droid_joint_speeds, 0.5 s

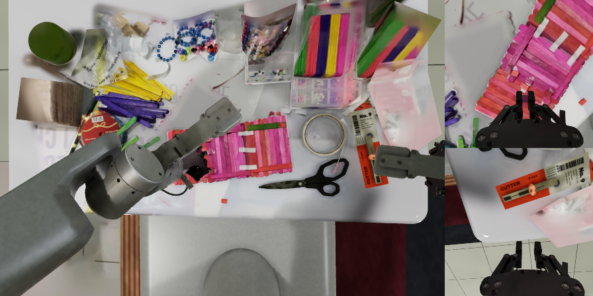R joints 15 55 -61 -87 -14 33 47, 267 -330 95, 0 0 -100, 99 -13 0, 17. L joints -20 26 71 -75 -36 45 -1, 293 71 46, 13 -25 -96, -78 -63 6, 7. Camera 304 -2 706, 0 4 -100, 0 -100 -4

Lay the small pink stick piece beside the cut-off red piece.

[0.00, 0.00, 0.00, 0.00, 0.00, 0.00, 0.00, 0.77, -0.44, -0.56, 0.54, 0.74, 0.43, -0.53, -0.61, 0.93]
